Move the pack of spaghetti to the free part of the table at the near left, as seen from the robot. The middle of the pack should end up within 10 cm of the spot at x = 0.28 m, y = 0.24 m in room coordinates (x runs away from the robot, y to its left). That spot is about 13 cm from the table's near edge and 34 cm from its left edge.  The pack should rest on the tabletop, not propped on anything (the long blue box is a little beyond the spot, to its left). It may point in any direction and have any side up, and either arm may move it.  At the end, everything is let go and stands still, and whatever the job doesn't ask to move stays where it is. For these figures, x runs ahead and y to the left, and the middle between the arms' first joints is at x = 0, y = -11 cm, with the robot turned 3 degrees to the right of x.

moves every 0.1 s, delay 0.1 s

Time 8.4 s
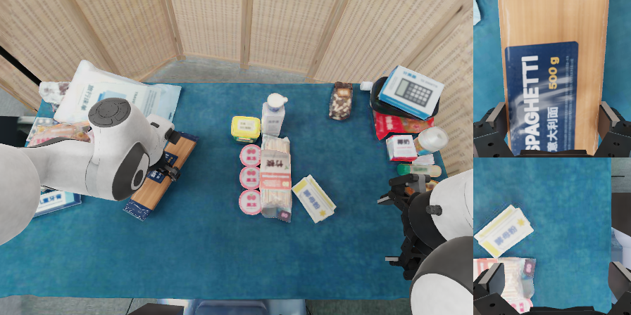C569 R565609258501600499492499400085e555525141 L448674306500600500588500452068e436528228

L499494499
L499497499
hold
L501502500
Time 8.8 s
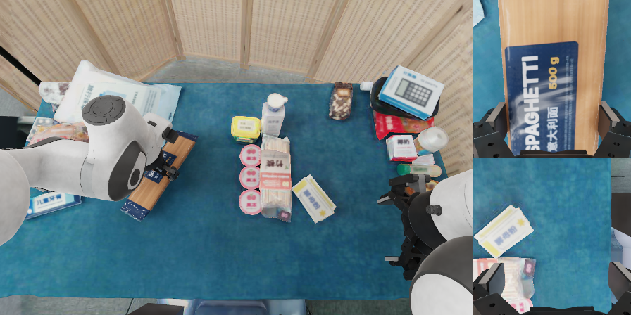C569 R565609258501600499492499400085e555525141 L448671305500600500588500452068e435526226

L501503501
L501502502
L500502502
L500502502
L500502502
L500502502
L500502502
L500502502
L500502502
L500502502
L495499495
L490496488
L479493473500504500490
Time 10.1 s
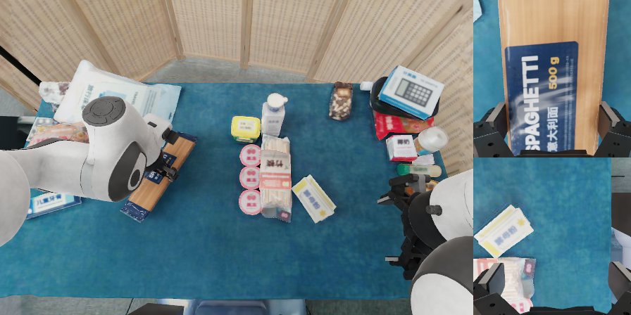C569 R565609258501600499492499400085e555525141 L448672305500600499588499452068e435526225

L469489459500507500490
L460486445501511501490
L454483436502514501490
L452484431503516501490
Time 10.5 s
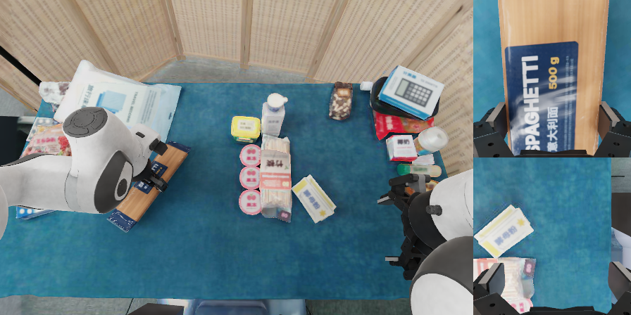C569 R565609258501600499492499400085e555525141 L440672296501600497584498446068e433524221

L451486428504517500490
L454491432504516500490
L458495436504516501490
L466504447504514501490
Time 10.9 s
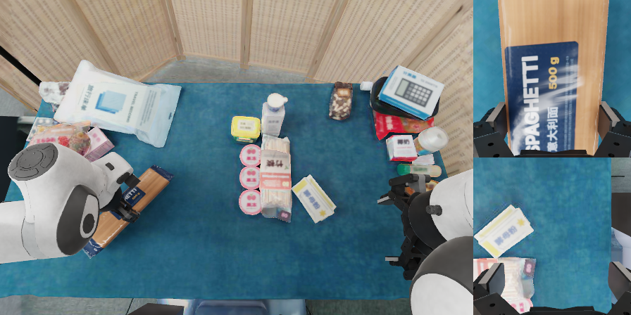C569 R565609258501600499492499400085e555525141 L425671277501600497575497434068e432519209

L473511456504512501490
L481517468503509501490
L487522477503506501490
L492523487502503501490
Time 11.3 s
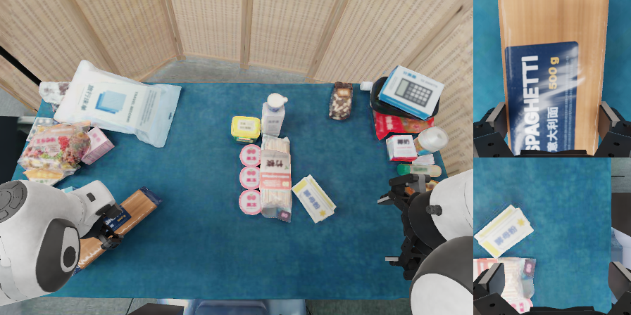C569 R565609258501600499492499400085e555525141 L417674265501600498568498426068e430519204

L495524492
L497522495
L497520496
L497516497
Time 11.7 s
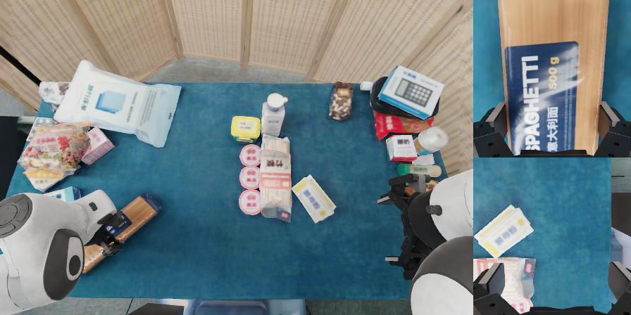C569 R565609258501600499492499400085e555525141 L416680262501600499567499426068e429520210

L497513498
L497511499
L497509499
L497506500
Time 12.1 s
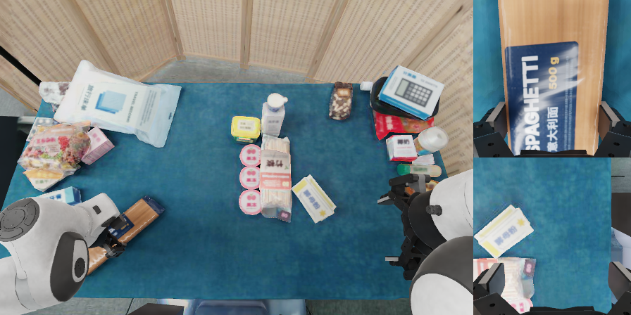C569 R565609258501600499492499400085e555525141 L417683261501600499567499426068e427522215

L497505501
L496503501
L496502501
L497502501
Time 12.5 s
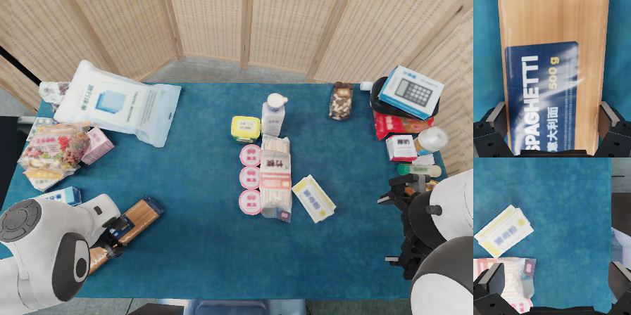C569 R565609258501600499492499400085e555525141 L417684261501600499567499426068e427522216

L497502500
L499502500
hold
hold
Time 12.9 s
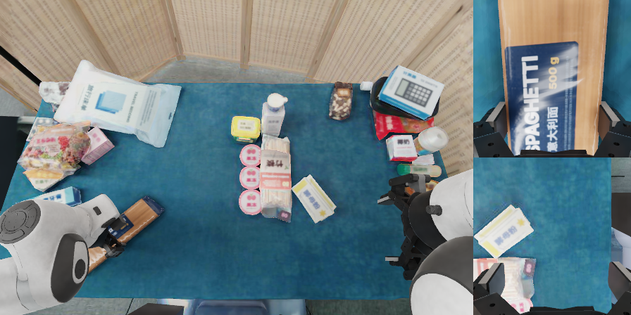C569 R565609258501600499492499400085e555525141 L416684262500600500566500425068e427522217

L500501498
L501501498
L501501498
L501501498
L501501498
L501501498
L501501498
L501501498
L501501498
L501501498
L501501498
L501501498
L501501498
L501501498
L501501498
L501501498
L501501498499500500517
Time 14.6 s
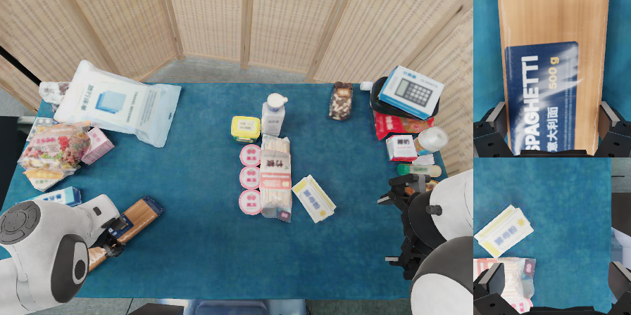C569 R565609258501600499492499400085e555525141 L416684262500600500566500425068e427523217

L501500498499500500517
L501500498499500500517
L500498500500500500511
L500495504
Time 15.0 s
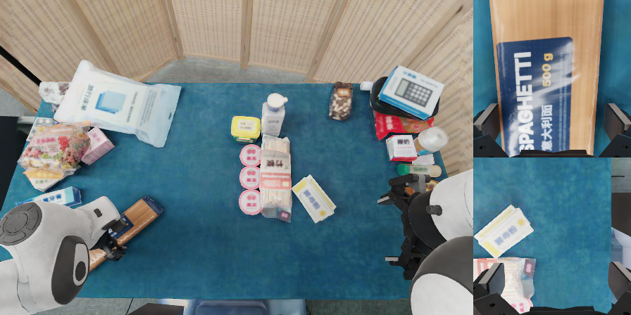C569 R565609258501600499492499400085e555525141 L416685260500600499566499425083e427523217

L500493506
L500477506
L500461506
L500440506
L500422505
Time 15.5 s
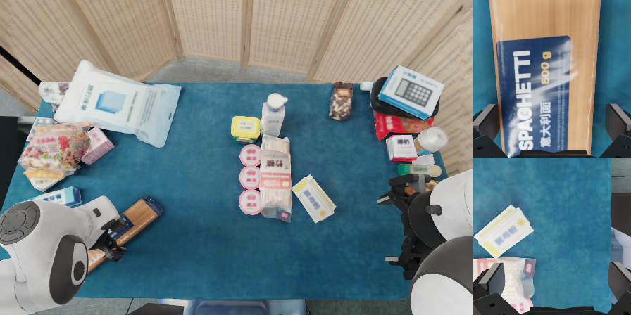C569 R565609258501600499492499400085e555525141 L416683260500600498566498425085e428521213

L500433504
L500450501503500500500
L501470497
L502484495
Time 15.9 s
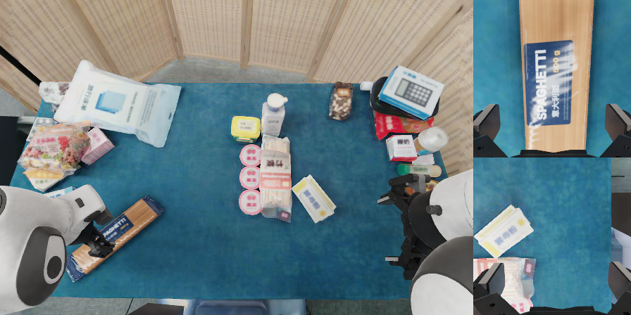C569 R565609258501600499492499400085e555525141 L415667263500600499566499425085e432517193

L502490496
L502492498
L501492500
L501493501
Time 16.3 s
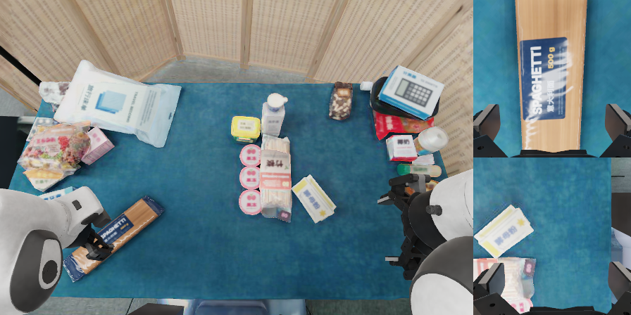C569 R565609258501600499492499400085e555525141 L416666261500600499566499425085e433516189

L500495500
L500497500
hold
hold
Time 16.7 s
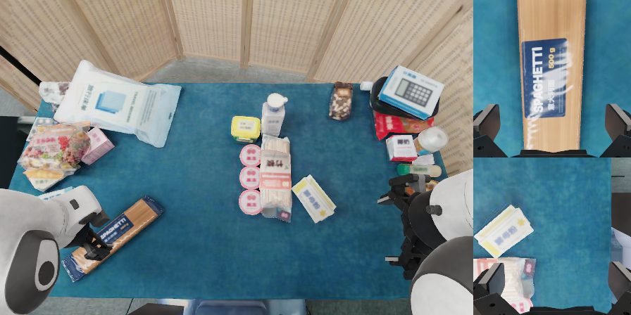C569 R565609258501600499492499400085e555525141 L416664262500600500566500425085e433516186

hold
hold
hold
hold
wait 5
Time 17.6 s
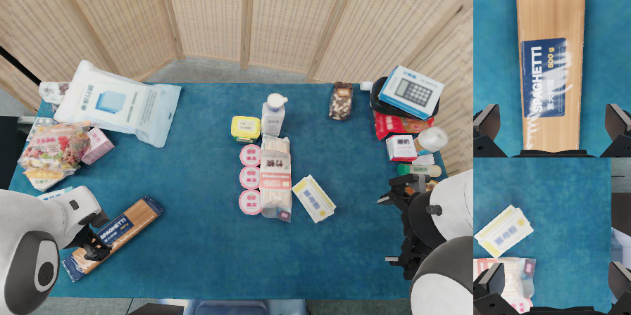C569 R565609258501600499492499400085e555525141 L416664261500600500566500425085e433516186

hold
hold
hold
hold
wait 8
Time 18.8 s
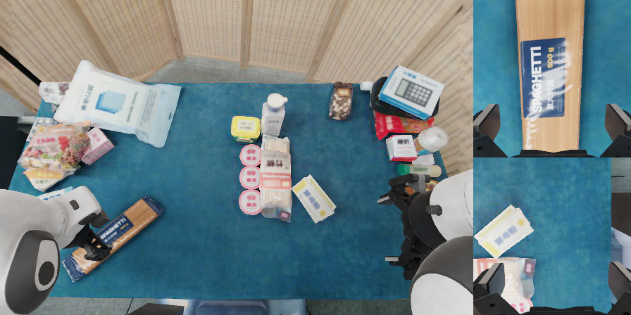C569 R565609258501600499492499400085e555525141 L416664261500600499566499425085e433516187

hold
hold
hold
hold
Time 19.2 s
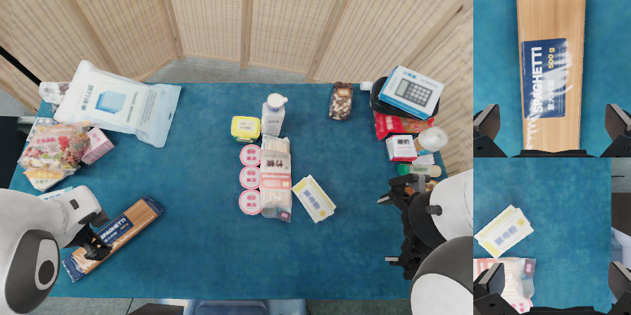C569 R565609258501600499492499400085e555525141 L416664261500600499566499425085e433516187

hold
hold
hold
hold
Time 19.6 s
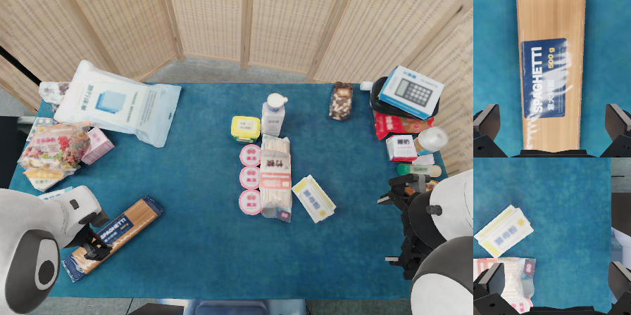C569 R565609258501600499492499400085e555525141 L416664261500600499566499425085e433516187

done
